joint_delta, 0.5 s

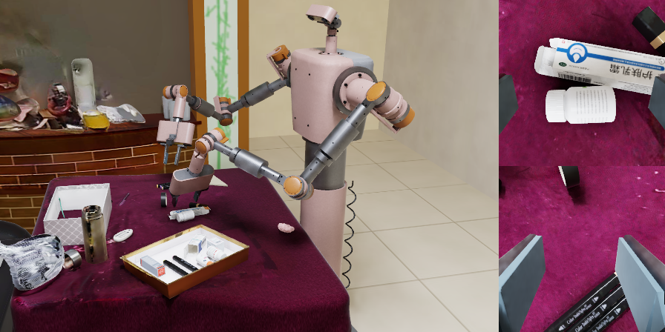R joints 144 -61 -118 -85 62 96 -25, 544 -271 137, 29 39 -88, 82 -58 1, 40. L joints -130 -95 142 -77 -42 75 25, 553 -8 79, 11 -52 -85, -98 -20 0, 77. Camera 945 1739 857, -32 -88 -34, -94 34 0

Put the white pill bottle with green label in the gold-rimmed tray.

R500500500500500500500501 L500507514512496484498501
